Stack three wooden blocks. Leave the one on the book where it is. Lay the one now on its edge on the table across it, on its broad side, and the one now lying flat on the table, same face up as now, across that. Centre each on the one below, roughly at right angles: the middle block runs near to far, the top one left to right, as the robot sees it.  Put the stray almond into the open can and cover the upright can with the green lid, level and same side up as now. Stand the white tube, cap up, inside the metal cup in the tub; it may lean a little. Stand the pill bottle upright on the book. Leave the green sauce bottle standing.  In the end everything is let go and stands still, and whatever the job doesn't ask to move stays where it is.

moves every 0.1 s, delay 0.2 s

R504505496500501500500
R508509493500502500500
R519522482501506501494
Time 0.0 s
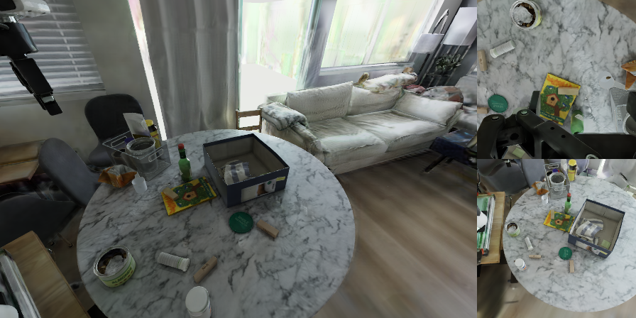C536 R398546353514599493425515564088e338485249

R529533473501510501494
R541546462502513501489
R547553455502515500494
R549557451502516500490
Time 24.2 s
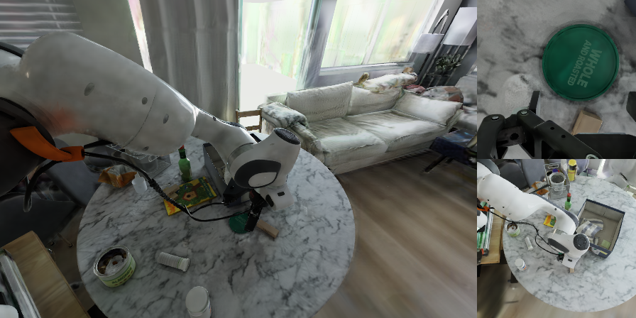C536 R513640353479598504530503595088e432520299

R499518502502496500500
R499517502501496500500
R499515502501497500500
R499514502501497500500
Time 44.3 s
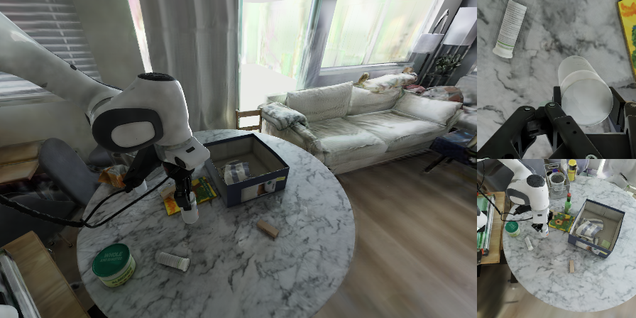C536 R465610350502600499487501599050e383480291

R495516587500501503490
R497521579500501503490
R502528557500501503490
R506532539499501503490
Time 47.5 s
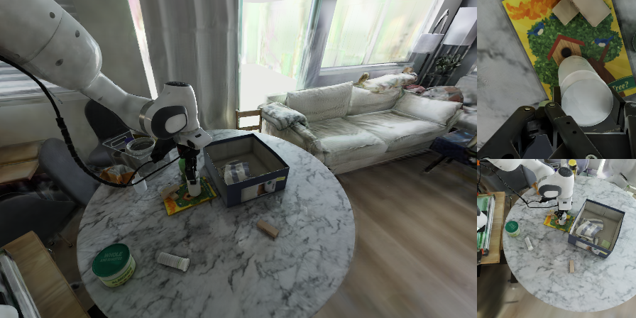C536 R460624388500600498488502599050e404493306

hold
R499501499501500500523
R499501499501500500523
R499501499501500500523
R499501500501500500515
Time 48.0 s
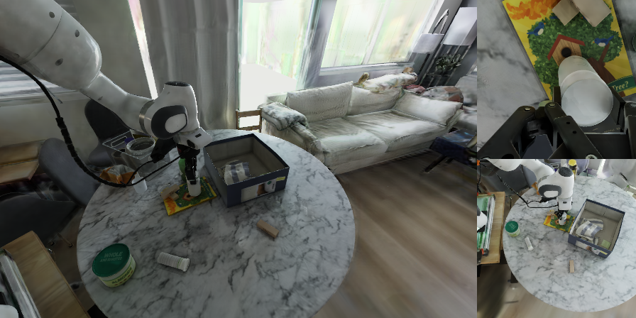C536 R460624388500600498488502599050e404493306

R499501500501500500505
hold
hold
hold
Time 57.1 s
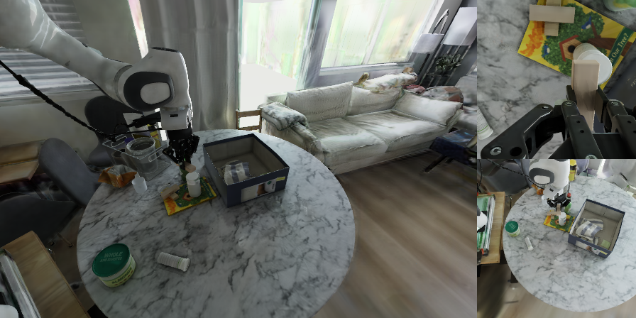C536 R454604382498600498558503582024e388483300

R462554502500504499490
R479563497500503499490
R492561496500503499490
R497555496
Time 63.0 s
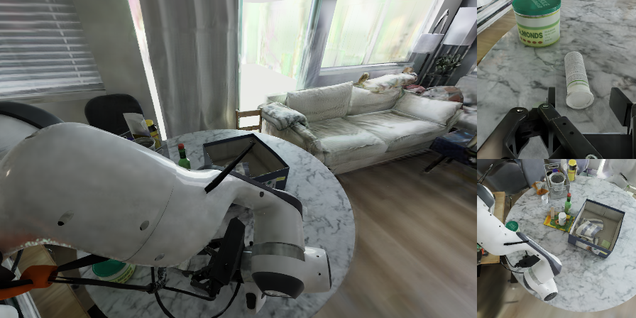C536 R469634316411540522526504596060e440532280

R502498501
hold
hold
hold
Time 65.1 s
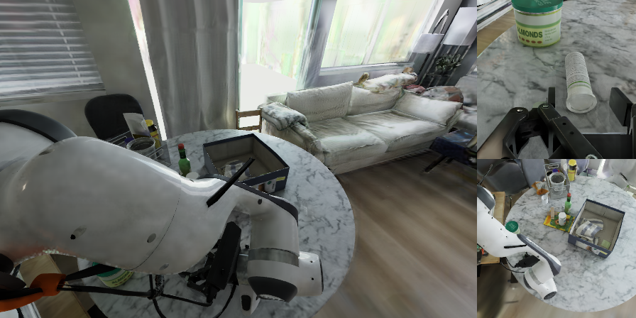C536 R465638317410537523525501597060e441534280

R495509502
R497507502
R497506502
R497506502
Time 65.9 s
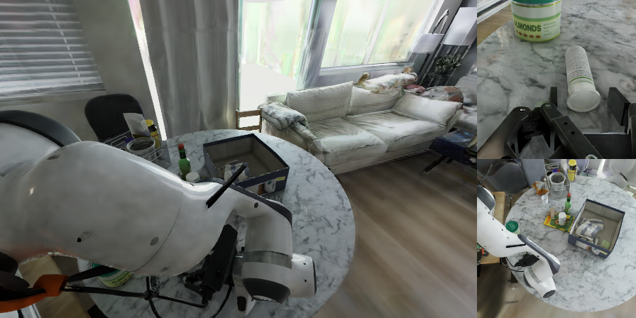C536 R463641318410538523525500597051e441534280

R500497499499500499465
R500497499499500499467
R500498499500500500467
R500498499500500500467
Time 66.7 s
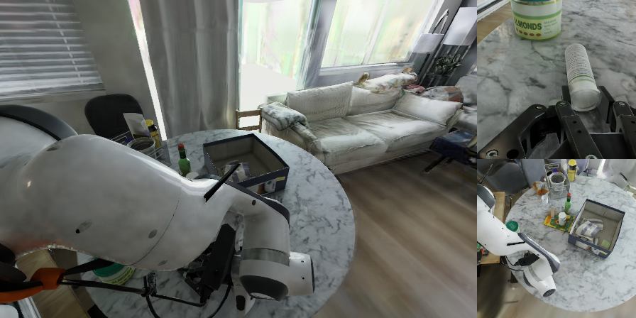C536 R463642318411539523525500597033e440532281

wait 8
R501496500
R502492500
R501478505499497498490
R498465510499494495490
R489450523498486489490
R479439534497480483490
R470433542496474477490
R464433544496471473490
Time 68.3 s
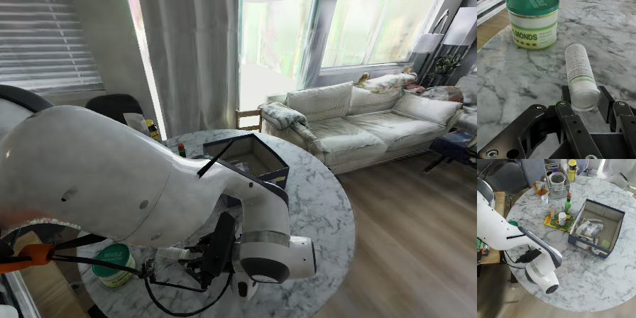C536 R463633322412543518520499598033e437525284

R461434543497470471490
R461437539499470471490
R462446539502471471490
R463454541504471471490
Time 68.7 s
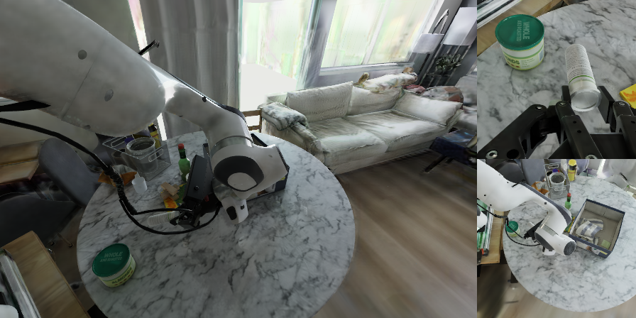C536 R455613340422563495492498600033e421504294

R462466547507471472490
R462475552508470472490
R462481557510470473490
R462484560512470474490
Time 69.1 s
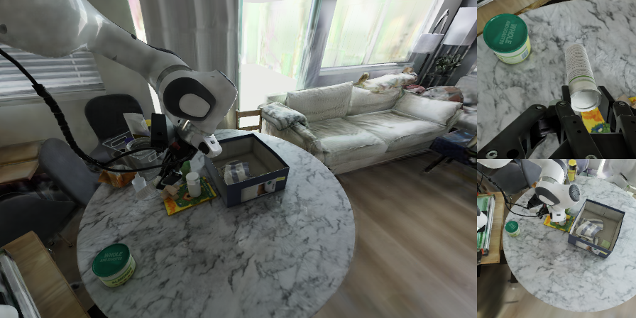C536 R442598357445581480464498593033e400488298

R464484563514471476490
R465483565516471477490
R467482566517471478490
R467482568518470479490
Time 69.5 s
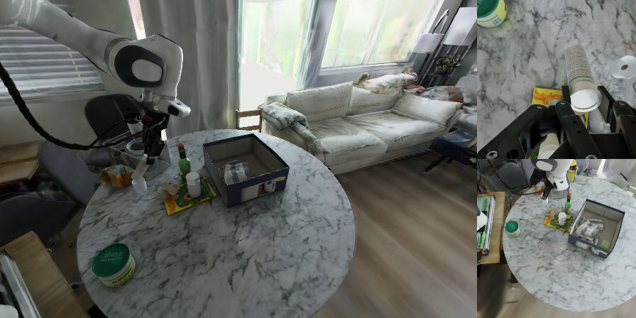C536 R428593378472594480438498579033e385482299

R467481570520470481490
R466480572521470482490
R465480573523471484490
R464479574523471486490
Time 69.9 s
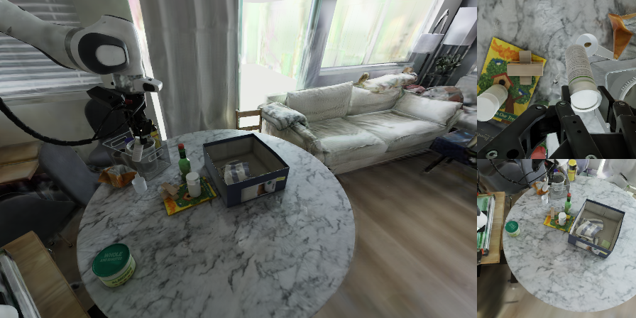C536 R415587399494600494418498557033e375480299

R467486570524471488490
R469493566524471489490
R479513551521475492490
R485531539518479494490
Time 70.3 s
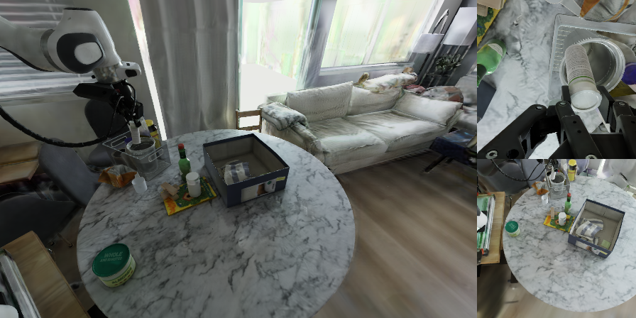C536 R403582421505598519405499531033e371479299

R493546526512485497490
R497554519508490499490
R499555516505494500490
R499554516504496500490
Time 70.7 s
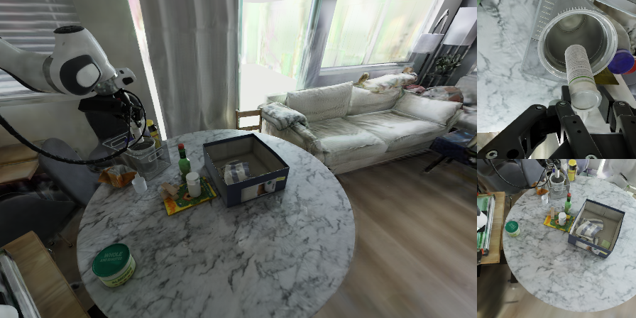C536 R398591429506594535401502513033e374481303

R498548516503498501490
R496543515
R495533514e514517526
R496526514503501501490e509514522
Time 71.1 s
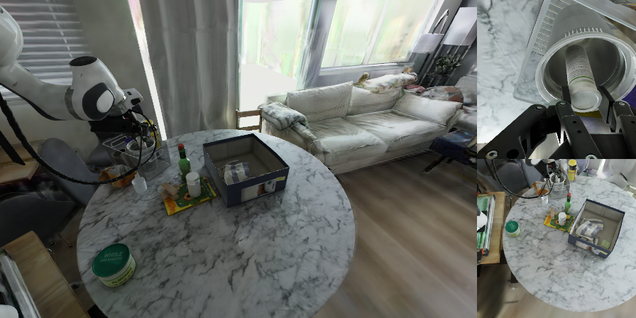C536 R399607429505593536400502508033e383485310

R496518513
R496513513
R497509512
R498506512
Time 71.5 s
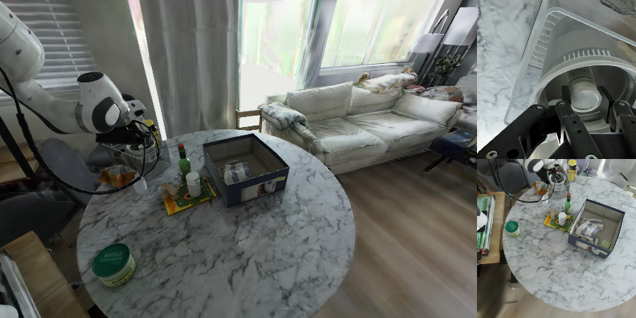C536 R399616429504593536400501509033e385489315

R498503512
R498501512
R497500512
R497499512
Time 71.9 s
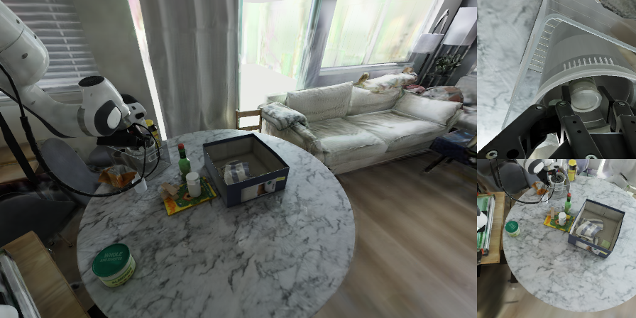C536 R399618429505593536400501509033e386490317

R498500511
R499500509
R500501506
R500500503
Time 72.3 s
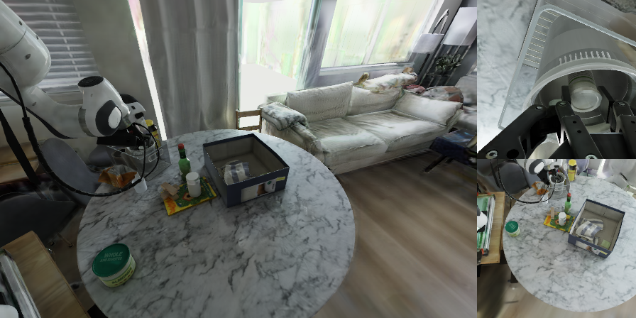C536 R398618431505592538400501509033e386490317

hold
hold
hold
hold
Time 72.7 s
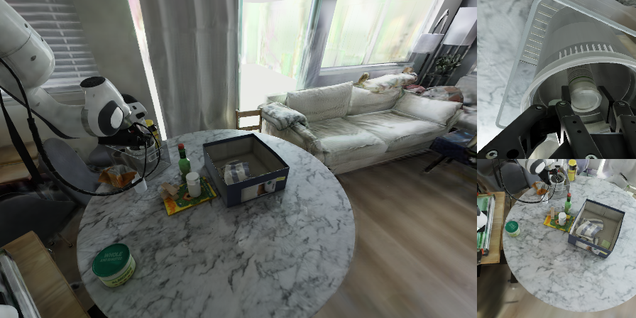C536 R398618433504592539400501509033e387491318

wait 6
R500499498500500500514
R500500498500500500507
R500500498500500500507
hold
hold
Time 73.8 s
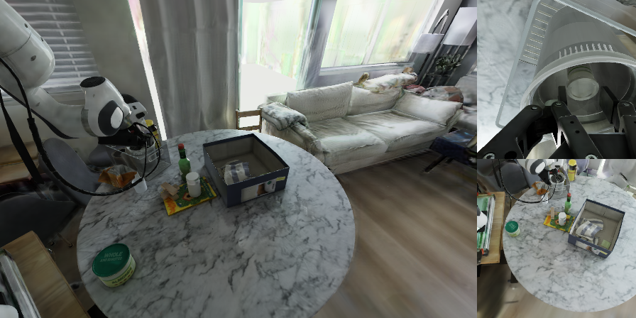C536 R398618433504592539400501509040e387491318

hold
hold
hold
hold
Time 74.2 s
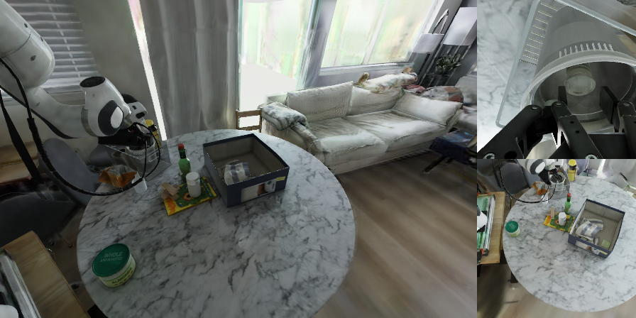C536 R398618433504592539400501509040e387491318

R500499499
R500497499
R500491499
R500486498
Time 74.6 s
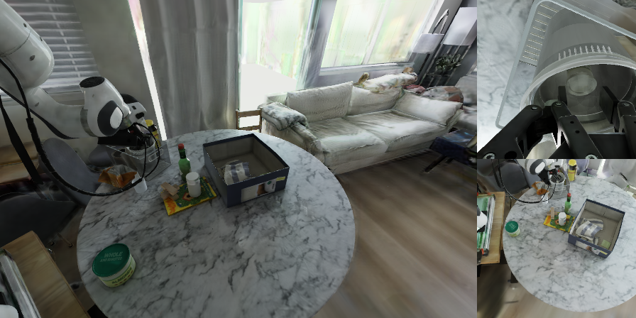C536 R398618432504592539400501509040e387491318

R500476496498500500500
R500468493495500500500
R500457487487499501522
R499449482481499501522
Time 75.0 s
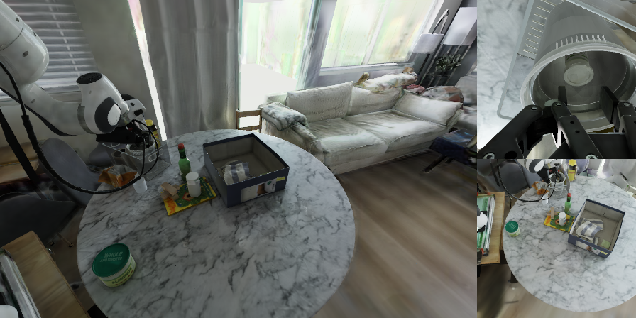C536 R397615433504592540400501510040e386490317

R498444481476498502539
R496444481474498502530
R496456486479498503526
R496468493484498504517
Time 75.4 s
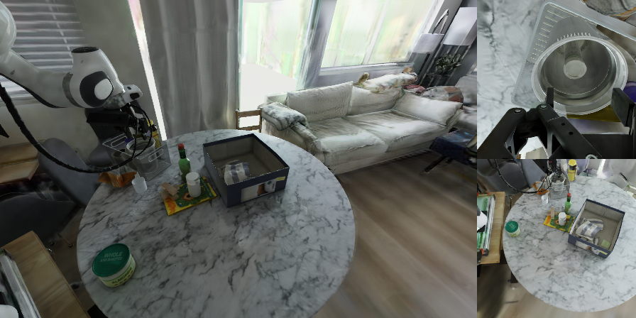C536 R397601427505598522401503510067e380484309

R497485499491498505507
R496495502495498505500
R496500504497498505500
R496502505498498505500
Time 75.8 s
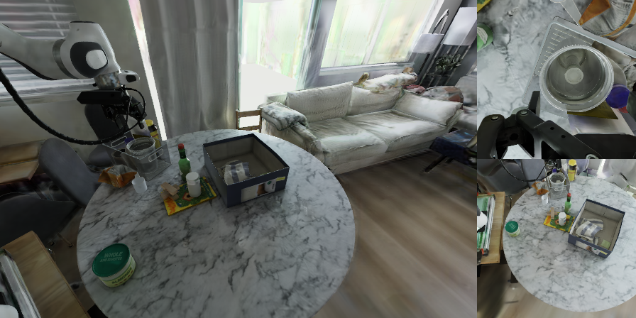C536 R397591423506600507401505510089e377483307

R496501506498498505500
R496501507498498505500
R497500507499498504500
R498501506
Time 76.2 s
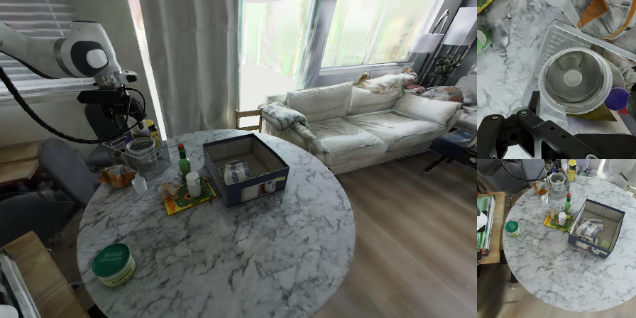C536 R397591422504600505401504510089e378483307

R498501503
hold
hold
R500498499
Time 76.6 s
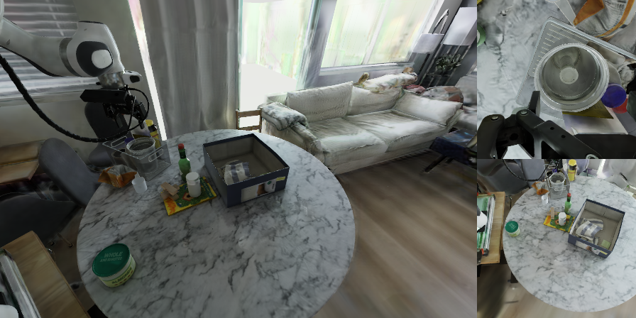C536 R396591424501600505400501508089e379484309

R500498498
R501499498
R501499498
R501499498
R501499498
R501499498
R501499498
R501499498
R501499498
R501500498
R501501498
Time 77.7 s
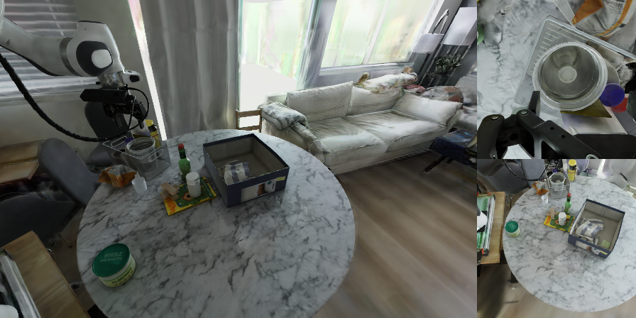C536 R396591424501600505400500508089e380484309

R500501498
R500501498
hold
hold
hold
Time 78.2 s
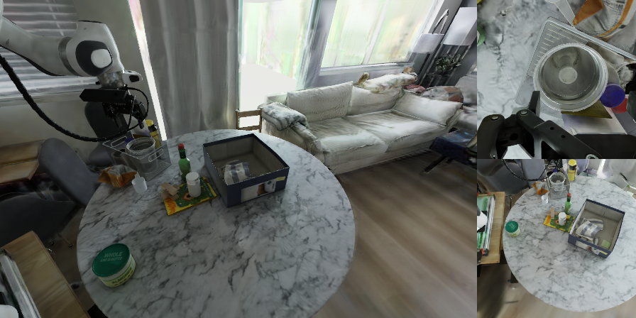C536 R396591424501600505400501508089e379484309

hold
hold
hold
hold
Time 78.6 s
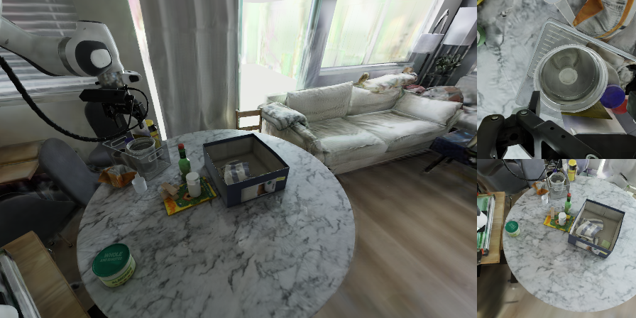C536 R396591424501600505400501508089e379484309

done
